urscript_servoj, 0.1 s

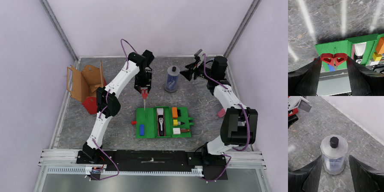R joints -3 90 62 12 -52 -12, 436 -194 239, 62 77 -17, 78 -63 -3, 50. L joints -33 137 142 -88 5 -30, 359 32 134, 4 -13 -99, -7 -99 13, 45. Camera -153 -5 970, 50 4 -87, 2 -100 -4
servoj([-0.0541, 1.5706, 1.0750, 0.2064, -0.9140, -0.2125]) # right
rq_move(109) # right
servoj([-0.5770, 2.3906, 2.4762, -1.5408, 0.0862, -0.5203]) # left
rq_move(121) # left

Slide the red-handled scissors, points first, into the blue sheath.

servoj([-0.0639, 1.5413, 1.0774, 0.1444, -0.9418, -0.2443]) # right
rq_move(107) # right
servoj([-0.5545, 2.5208, 2.4760, -1.6813, 0.1156, -0.5637]) # left
rq_move(198) # left
